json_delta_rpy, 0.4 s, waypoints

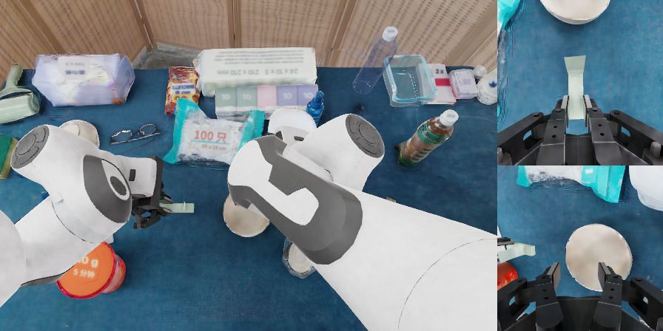R 428 38 127, -7 44 -89, 13 -88 -45, 46. L 404 226 94, 3 -34 -94, -99 -10 0, 16. Camera 233 27 819, 37 3 -93, 11 -99 1

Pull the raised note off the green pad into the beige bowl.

{"right": {"position": {"x": -8.0, "y": 94.6, "z": 24.5}, "rotation": {"roll": 7.1, "pitch": 1.0, "yaw": 2.0}, "grip": 0.68}, "left": {"position": {"x": 0.0, "y": -0.1, "z": 0.1}, "rotation": {"roll": 0.0, "pitch": 0.0, "yaw": -0.1}, "grip": 0.00}}
